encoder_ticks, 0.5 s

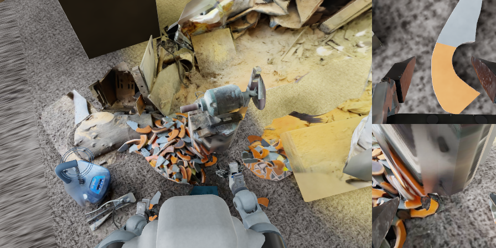R joints -90 67 21 116 21 -27 10, 427 -209 245, 81 11 -57, 14 -99 1, 101. L joints 87 -46 5 -103 -53 23 -31, 243 235 49, 42 -5 -91, -13 -99 0, 66. Camera 0 11 1560, 45 -1 -89, -5 -100 -2
1028,2806,2290,3362,2282,1741,2157,101,3035,1530,2107,875,1441,2313,1691,66

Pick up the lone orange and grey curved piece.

1028,2806,2290,3362,2282,1741,2157,101,3020,1520,2121,904,1449,2303,1703,59
